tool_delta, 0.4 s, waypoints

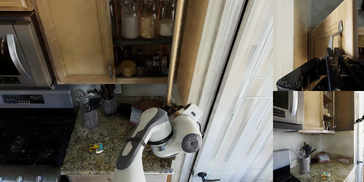R 172 685 707, -1 40 92, -100 -1 0, 9. Camera 1290, 0 64 77, 100 0 0

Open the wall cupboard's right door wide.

R501476499499502498491
